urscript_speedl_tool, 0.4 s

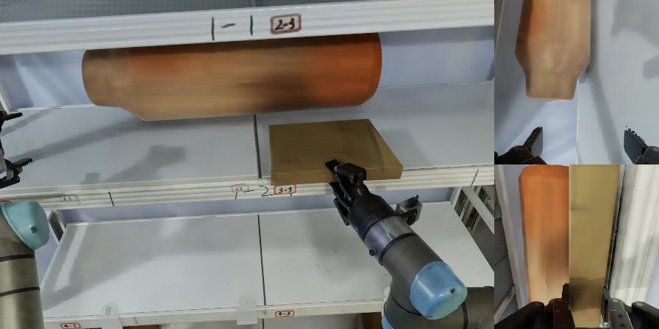R 148 518 630, -35 -1 94, 2 100 2, 33. L -465 420 658, 21 32 93, 4 94 -33, 87. Camera 1032, -3 61 79, 100 5 0

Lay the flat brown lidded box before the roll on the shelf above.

speedl(in_tool([0.010, 0.029, 0.009, -0.05, -0.06, 0.03]), a=5) # right
rq_move(254) # right
speedl(in_tool([0.000, 0.000, 0.000, 0.00, 0.00, 0.00]), a=5) # left
rq_move(1) # left
